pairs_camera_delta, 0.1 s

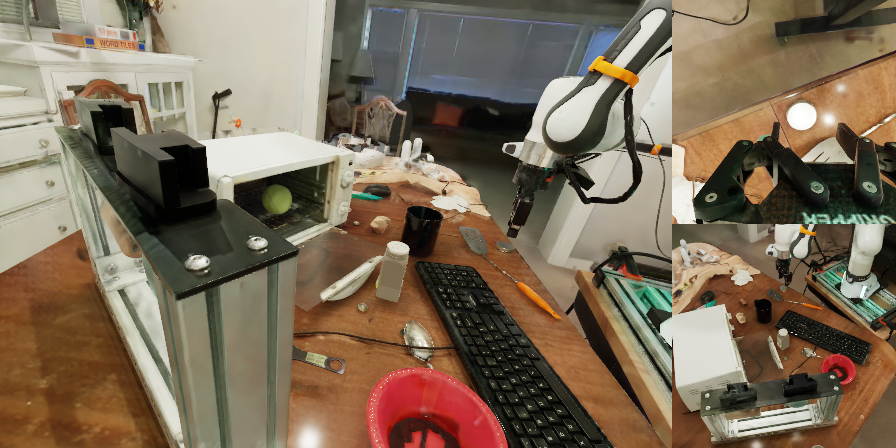R 437 13 808, -10 89 45, -47 36 -81, 64. Camera 384, 11 -89 -45

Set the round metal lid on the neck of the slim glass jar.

position x=-2 y=+16 z=+10 rotation rx=+0.4 ry=-6.6 rz=-2.9 grip=-6
